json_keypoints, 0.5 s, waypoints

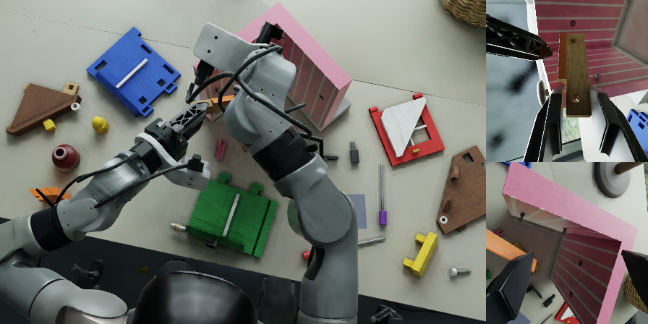R 415 21 225, 51 19 -84, 85 -29 45, 83. L 333 82 187, 82 -49 -30, -26 16 -95, 22. Camera 77 -32 936, 25 5 -97, 20 -98 0
{"right": {"points": [354.0, -2.7, 325.2, 371.4, 35.8, 201.5, 458.7, 5.5, 247.5]}, "left": {"points": [234.6, 141.1, 223.7, 327.2, 85.6, 167.4, 338.1, 79.0, 207.2]}}

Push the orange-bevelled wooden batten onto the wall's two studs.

{"right": {"points": [354.1, -2.9, 325.1, 371.5, 35.7, 201.5, 458.8, 5.3, 247.4]}, "left": {"points": [253.5, 77.3, 164.9, 367.0, 45.1, 140.7, 369.2, 44.3, 160.6]}}
